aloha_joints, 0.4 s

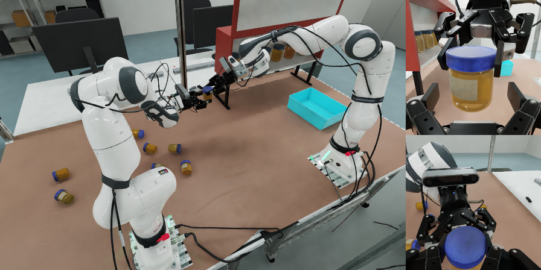R joints 28 14 20 -111 88 158 -111, 496 47 335, 20 85 -48, 98 -22 3, 56. L joints 11 25 -40 -122 -105 119 150, 493 39 299, 3 -100 0, -100 -3 0, 88. Camera -399 491 950, 66 -31 -69, -42 -91 1
[0.197, 0.440, -0.690, -2.132, -1.838, 2.072, 2.615, 1.00, 0.482, 0.243, 0.341, -1.939, 1.541, 2.754, -1.938, 0.64]

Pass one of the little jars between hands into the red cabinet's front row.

[0.197, 0.440, -0.688, -2.132, -1.838, 2.072, 2.615, 1.00, 0.486, 0.243, 0.342, -1.938, 1.539, 2.756, -1.935, 0.18]
